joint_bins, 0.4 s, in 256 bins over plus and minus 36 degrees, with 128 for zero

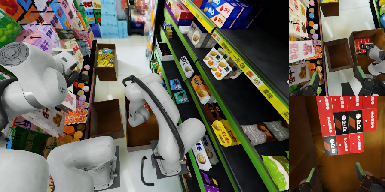R joints 27 68 -2 -126 3 200 26, 400 -61 -893, 12 0 -99, -3 -100 0, 88. L joints 5 -63 6 -160 1 126 10, 350 275 -231, 49 -1 -87, -1 -100 0, 88. Camera -98 19 259, 54 -15 -83, -16 -99 7

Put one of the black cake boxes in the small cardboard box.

134 152 125 134 114 142 148 255 128 128 128 128 128 128 128 255
